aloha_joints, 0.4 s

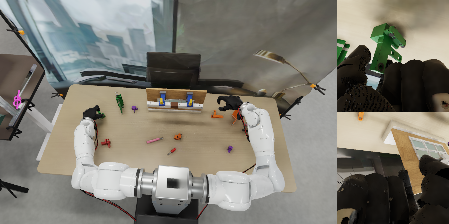R joints -69 -40 77 -84 -20 -22 33, 531 -270 231, -6 69 -72, -100 -2 6, 28, tips -24 -133 204, -18 -165 198, -21 -125 110, -6 -125 109, 8 -117 98. L joints 82 -50 -91 -58 41 -12 -2, 520 511 54, 48 -52 -71, 73 68 -1, 32, tips -18 123 206, -6 163 200, -19 123 108, -9 124 93, 8 116 92. Camera -135 20 1262, 50 2 -86, 7 -100 2
[1.436, -0.878, -1.593, -1.005, 0.708, -0.215, -0.038, 0.34, -0.018, 0.123, 0.206, -0.006, 0.163, 0.200, -0.019, 0.123, 0.108, -0.009, 0.124, 0.093, 0.008, 0.116, 0.092, -1.202, -0.704, 1.347, -1.472, -0.352, -0.388, 0.568, 0.29, -0.024, -0.133, 0.204, -0.018, -0.165, 0.198, -0.021, -0.125, 0.110, -0.006, -0.125, 0.109, 0.008, -0.117, 0.098]

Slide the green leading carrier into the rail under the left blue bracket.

[1.434, -0.882, -1.591, -1.001, 0.715, -0.211, -0.028, 0.00, -0.008, 0.132, 0.203, -0.001, 0.152, 0.194, -0.019, 0.123, 0.108, -0.009, 0.124, 0.093, 0.008, 0.116, 0.092, -1.202, -0.704, 1.347, -1.472, -0.352, -0.388, 0.568, 0.32, -0.024, -0.132, 0.204, -0.018, -0.164, 0.197, -0.021, -0.125, 0.110, -0.006, -0.125, 0.109, 0.008, -0.117, 0.098]
